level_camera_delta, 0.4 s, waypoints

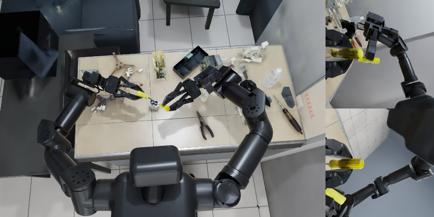R 6 1030 341, -82 20 -54, -55 -55 63, 22. L -112 1046 405, 95 2 -32, -32 26 -91, 22. Camera 1276, -1 95 31, 100 1 0

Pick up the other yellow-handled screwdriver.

R490480495497502493478 L500485490511496500478
